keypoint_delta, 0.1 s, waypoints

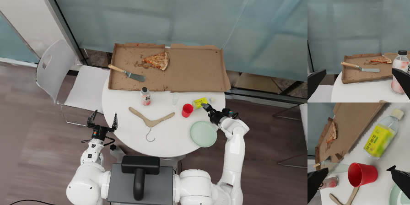R 339 1062 446, -38 60 70, 58 74 -33, 108. L -259 1003 392, 17 3 98, 98 3 -17, 108. Camera 1226, 1 91 42, 100 -2 0

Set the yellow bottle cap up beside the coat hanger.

R506496543524549497512518452
